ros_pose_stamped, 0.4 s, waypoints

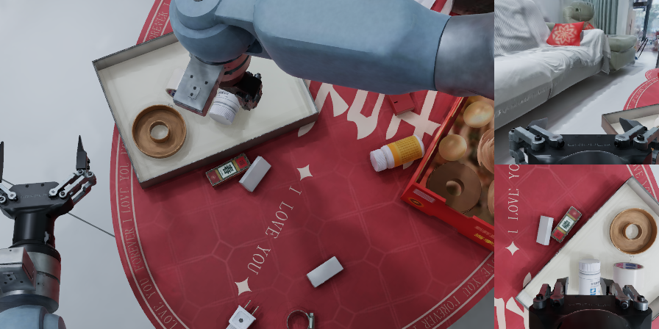R 538 -69 79, 4 -5 -100, 64 77 -1, 48. L 534 198 127, 94 -17 -29, -18 -98 -1, 104. Camera 164 7 1101, 26 -7 -96, -26 -97 0
right_pose: {position: {x: 0.5380, y: -0.0691, z: 0.0786}, orientation: {x: 0.338, y: 0.941, z: -0.014, w: 0.028}}
right_gripper: {position: 0.0477}
left_pose: {position: {x: 0.5344, y: 0.1977, z: 0.1268}, orientation: {x: 0.799, y: -0.075, z: 0.594, w: 0.052}}
left_gripper: {position: 0.1036}

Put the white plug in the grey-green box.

right_pose: {position: {x: 0.3782, y: -0.0360, z: 0.0945}, orientation: {x: 0.394, y: 0.919, z: 0.013, w: -0.022}}
right_gripper: {position: 0.0482}
